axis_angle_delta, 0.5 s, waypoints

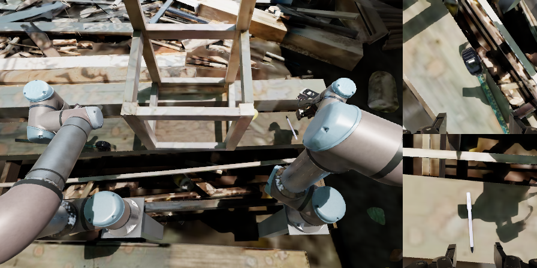R 440 -455 825, 23 5 -97, -13 99 2, 47. L 364 596 908, 15 12 -98, -84 54 -6, 75. Camera -150 37 1768, 47 1 -88, -1 -100 -2

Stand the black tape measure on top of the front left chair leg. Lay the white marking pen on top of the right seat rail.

right position: 2.2 0.4 -13.0; rotation: -0.09 0.79 0.60 6.5; gripper: 3.2
left position: -0.8 0.8 -12.2; rotation: -0.20 0.23 0.95 27.3; gripper: 6.4
